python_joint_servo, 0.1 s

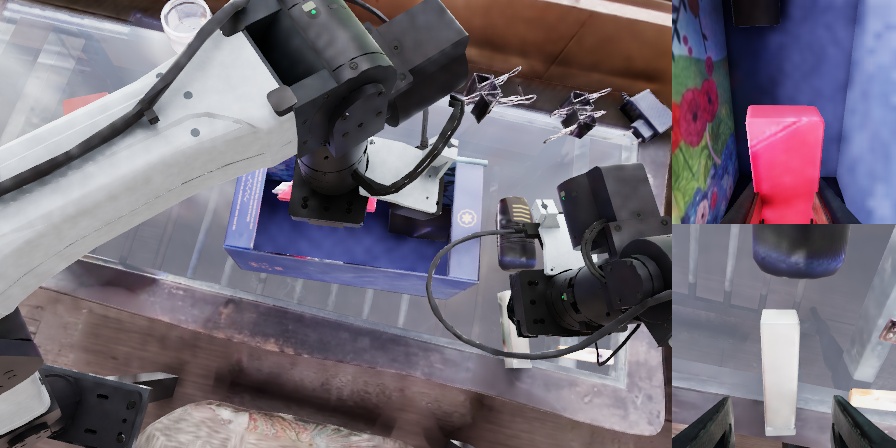R joints 20 86 57 -62 0 5, 230 -229 77, 0 0 -100, 25 -97 0, 49. L joints -45 117 115 -84 0 40, 287 26 166, 5 -6 -100, -99 -9 -5, 24. Camera 124 4 625, 28 3 -96, 21 -98 3
right.servo_j([0.340, 1.493, 1.003, -1.081, 0.006, 0.093])
right.gripper.move(0.049)
left.servo_j([-0.781, 2.036, 2.009, -1.466, 0.001, 0.704])
left.gripper.move(0.024)

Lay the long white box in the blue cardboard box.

right.servo_j([0.340, 1.493, 1.003, -1.080, 0.005, 0.093])
right.gripper.move(0.048)
left.servo_j([-0.782, 2.029, 1.991, -1.448, -0.008, 0.701])
left.gripper.move(0.014)
